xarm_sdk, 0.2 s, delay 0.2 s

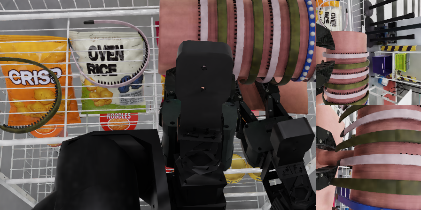R 589 -132 32, 97 19 -18, 19 -98 0, 26. L 507 -42 204, 81 -10 -57, -10 -99 4, 24. Camera 230 19 772, 37 -1 -93, -2 -100 0
right.set_servo_cartesian([589.1, -132.1, 31.8, 180.0, -79.9, 11.0])
right.set_gripper_position(232)
left.set_servo_cartesian([507.3, -42.4, 203.6, 176.0, -54.9, -2.4])
left.set_gripper_position(218)

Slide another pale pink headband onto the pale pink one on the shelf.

right.set_servo_cartesian([589.1, -132.2, 31.8, 180.0, -79.9, 11.0])
right.set_gripper_position(0)
left.set_servo_cartesian([533.6, -44.3, 185.9, 176.2, -54.8, -2.2])
left.set_gripper_position(231)
